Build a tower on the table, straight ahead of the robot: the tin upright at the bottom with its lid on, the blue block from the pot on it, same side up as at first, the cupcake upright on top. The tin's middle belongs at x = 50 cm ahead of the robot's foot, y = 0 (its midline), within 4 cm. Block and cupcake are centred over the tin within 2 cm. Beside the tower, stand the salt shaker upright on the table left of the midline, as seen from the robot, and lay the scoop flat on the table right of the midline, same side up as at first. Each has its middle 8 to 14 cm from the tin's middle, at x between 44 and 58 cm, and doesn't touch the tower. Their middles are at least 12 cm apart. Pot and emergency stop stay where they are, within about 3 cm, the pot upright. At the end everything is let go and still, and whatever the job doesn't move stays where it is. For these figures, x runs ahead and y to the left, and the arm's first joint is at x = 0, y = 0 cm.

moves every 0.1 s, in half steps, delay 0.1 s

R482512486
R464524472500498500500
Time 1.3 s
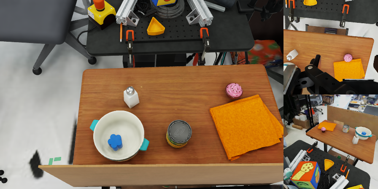C563 R548573370497600500599502513089e518486485

R449542458500494500500
R437554449500490500500
R436562448500486500500
R437566449500484500500
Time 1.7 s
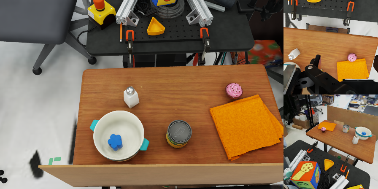C563 R542578366498600500599502515089e518485481

R440566450498482501500
R441566451498482501500
R442566453498482501500
R442566453498480501500
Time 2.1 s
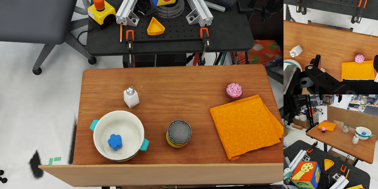C563 R533588359498600501598502521089e518484473

R442566453497480500500
R442566453499478498500
R442566453500478500500
R441566451498478501500
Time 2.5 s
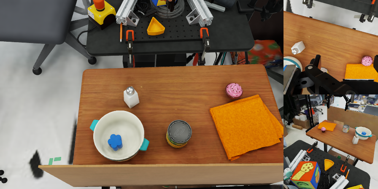C563 R526598353499600500596501530089e518483463

R442566449498478501469
R442564446498478501469
R442562443498478501471
R441562441500478500481
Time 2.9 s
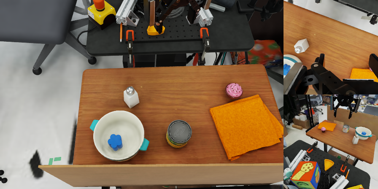C563 R518608348500600500592500538072e517484453

R441564441500478500491
R440564440500480500500
R442564439498480501500
R442564439497480500500
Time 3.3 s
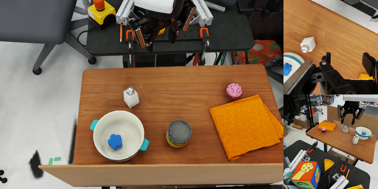C563 R510617342500600501588500547058e516486442

R443564438499482498500
R445562439499482498500
R460544450499488498500
R463540450499490498500
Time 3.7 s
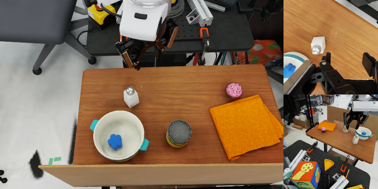C563 R502627336499600501584500554058e514490431

R466534455499490498500
R466530455498490497500
R471522462496492498500
R474518465496494498500
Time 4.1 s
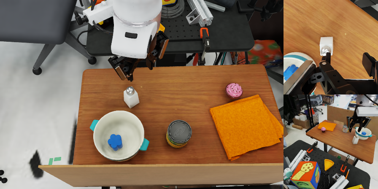C563 R497632332499600502582500557058e512493423

R478514467
R479510468
R480508470
R481508472
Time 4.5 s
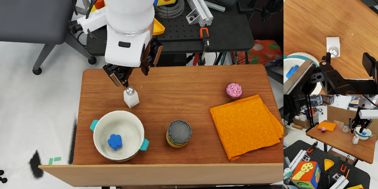C563 R494635330499600501581500558058e511495420

R482508473
R481508474496496498500
R484506475
R487504480
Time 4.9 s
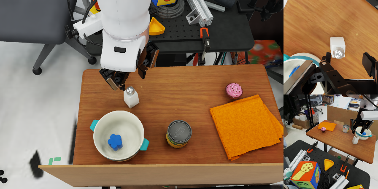C563 R492636328499600501581500559058e511496418

R491500482
R495498484
R496498485
R496498485
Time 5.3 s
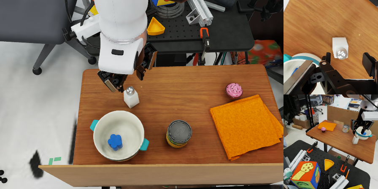C563 R491637327499600501581500559058e510497417

R496498488
R497500492
R498500497
hold
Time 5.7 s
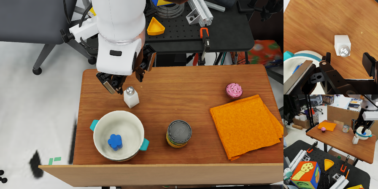C563 R491637326500600500580500560058e510497417

hold
hold
R501526494
R500552490
R500574493
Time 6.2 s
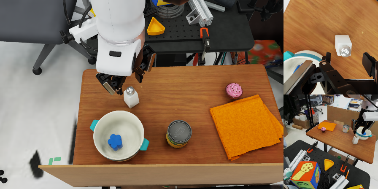C563 R491638325500600499580500560058e510498416

R501590494
R501576494
R502558496
R504532495
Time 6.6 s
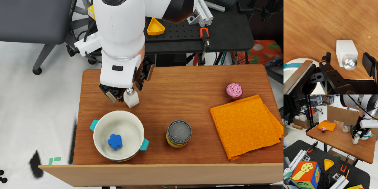C563 R490649325500600500580500560058e509503409

R505516496
R506504498
R506500501
R506498501
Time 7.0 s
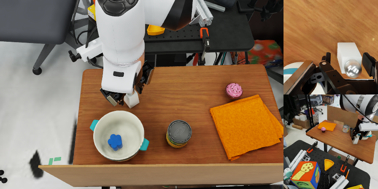C563 R490653325500600500580500560058e509505407

R506500501
R507500502502500499460
R507500502502500499460
R504500502502500499460
R502500503502500499460
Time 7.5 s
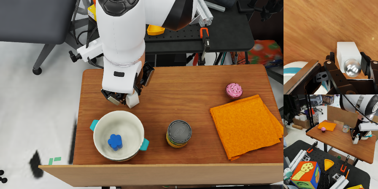C563 R491653325500600500580500560041e509505407

R500500503500500500465
R500500503500500500469
R504476509500500500470
R508450514500500500470
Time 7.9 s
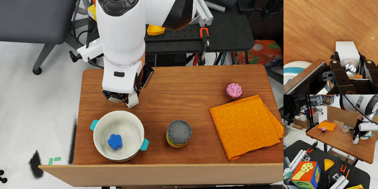C563 R491653325500600500580500560031e509505407

R527436520500504500490
R549426526503510500490
R547440530503510500490
R537458530503508500490
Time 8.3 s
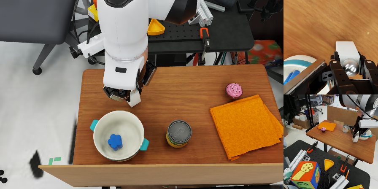C563 R494647324501600499581500559031e509503410

R519474528501506502490
R505484526501506502490
R502488523
R502486519
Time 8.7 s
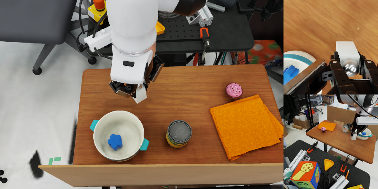C563 R497645326501600499581500558031e511500412

R501486514
R500486510
R499492506
R500496503
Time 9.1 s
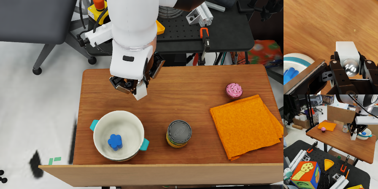C563 R497643328501600499583500556031e511499414

hold
R497504500
R499504498
R499504498
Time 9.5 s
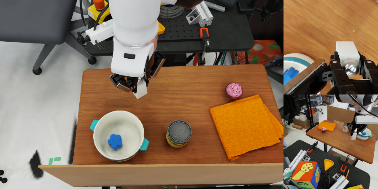C563 R497643328500600499583500556031e512498415

R499504498
R499504498
R499504498
R500504497
R500504497
R524502502502502499490
R549502506502504499490
R573500511500512500490
R589498516500520500490
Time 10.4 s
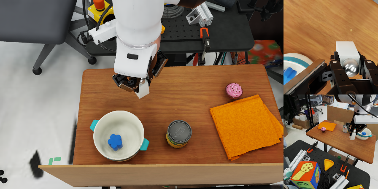C563 R500643328500600500584500555031e513498415

R594496519500528500490
R590490520498532501490
R586488521497536500490
R581486522497540500490
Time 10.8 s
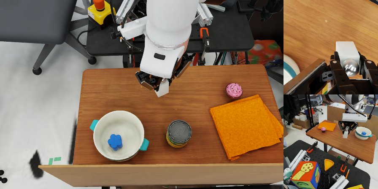C563 R515644330500600502590499543031e518498415

R580488523497540500490
R580490523496542501490
R582494523496540501490
R583498521496540501490
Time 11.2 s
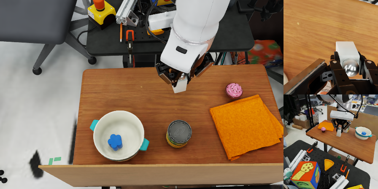C563 R528644333500600502597500524031e523497417

R579504519496534501490
R566506515494530499490
R553508510494524499490
R534516505496516498490
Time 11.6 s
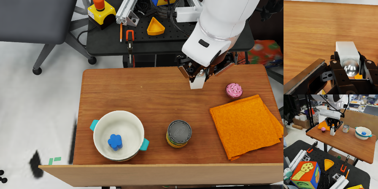C563 R540645337499600502600501507031e528497418

R523522500496510498490
R516528498496508498490
R515530496496506498490
R515528496496506498490
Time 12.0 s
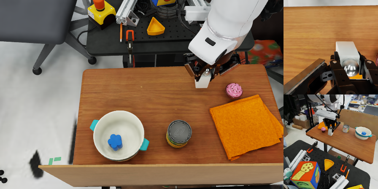C563 R544647338499600502600501502031e529497417

R514526495
R510524493
R508526491
R506522491
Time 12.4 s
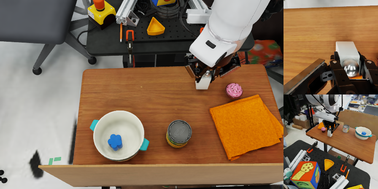C563 R545650338499600502600501500031e530499416

R507516490
R507510490
R507506490
R509506488
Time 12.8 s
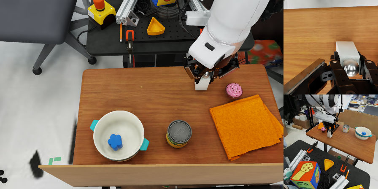C563 R545652339499600502600501500031e531500414

R509506488
R507506490
R505504494
R505502496
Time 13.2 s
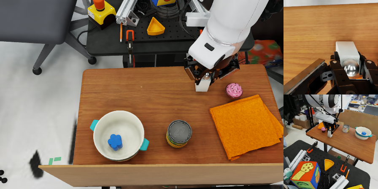C563 R545652338499600500600501500031e531500414

R505500496
R503500498
hold
hold
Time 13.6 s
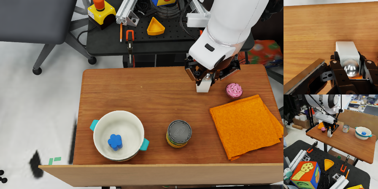C563 R546653337500600500600500499031e531500414

hold
hold
R498500501500498500526
R498498501500498500526
R498498501500498500526
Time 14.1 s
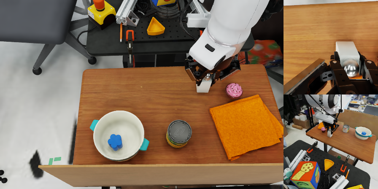C563 R546653337500600500600500499035e531500414

R498498501500498500518
R498466504500498500509
R496434508
R496408505
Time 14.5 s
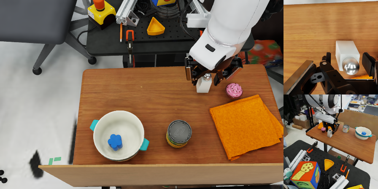C563 R546652337500600500600500500057e531500415

R492388506
R479398486503502500500
R466416468
R453446448502504503500
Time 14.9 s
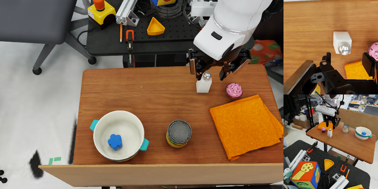C563 R546640334501600499600499500057e529495420

R447472435502506503500
R446492431505508504500
R448506424505510504500
R451518422507510502532
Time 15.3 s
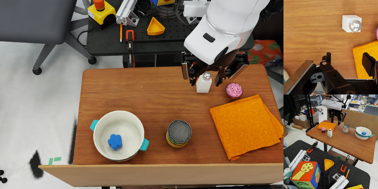C563 R539633325501600498600499497057e527496419

R453524418506510501532
R453528418506510501530
R453530418504508502521
R466524441504506502512
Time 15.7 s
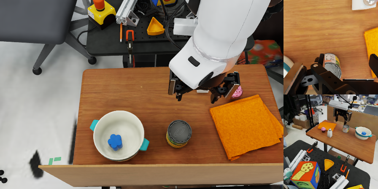C563 R533636313501600498600499492082e526501412

R470524447504506502500
R474522455506506501500
R475518456506504501500
R476514465506504501500
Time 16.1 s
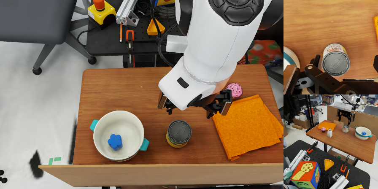C563 R529639305501600498599499489090e525507405

R480516473
R483516478
R487516482
R486516485
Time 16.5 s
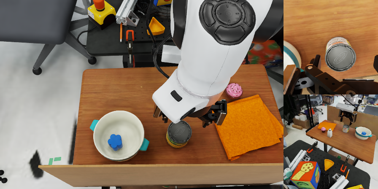C563 R526642301501600498599499488090e525510402

R488514487
R486514488
R486512488
R488508491
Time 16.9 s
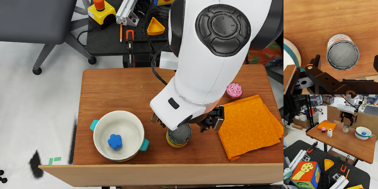C563 R525644298501600499599499488090e525513400

R492504496
R494502499
R496500501
R497498502
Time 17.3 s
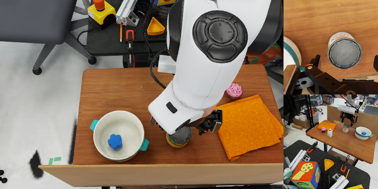C563 R525645297501600499599499488090e525514398

R495498504
R497498502
R496500501
hold
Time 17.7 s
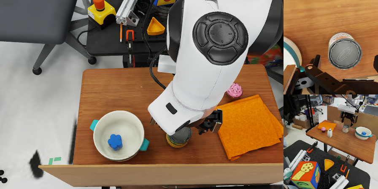C563 R524645297501600500599499488090e525514398

hold
hold
hold
hold
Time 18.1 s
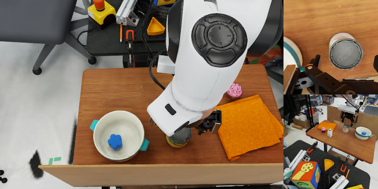C563 R524645297501600501599500487090e525515398

hold
R499516496
R501534492
R501548492
R501558492
R502554489
R502546489
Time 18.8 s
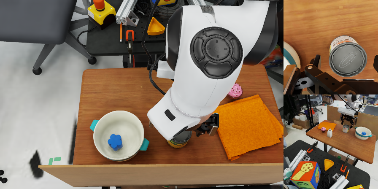C563 R524651298500600502599500488090e525518396

R502532489
R503520490494502499500
R504510492494502499500
R504504492494502499500
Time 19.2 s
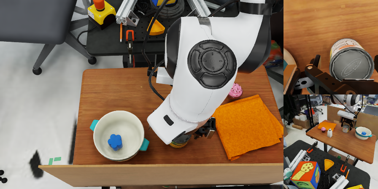C563 R524656298500600503599501487090e525521394

R505502494494502499500
R504502495
R504502495494502499460
R504502495494502499460
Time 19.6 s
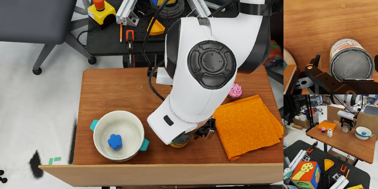C563 R524656298500600503599501487089e525521394

R504502495494502499460
R504502499496502498460
R504502502497502500460
R504502505499500498460
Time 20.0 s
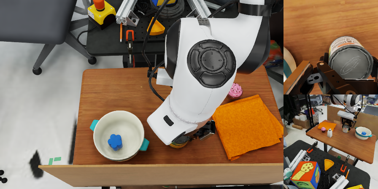C563 R524656297500600501599500487064e525521393

R502480516500500500460
R500456527500500500460
R500456527
R501458524
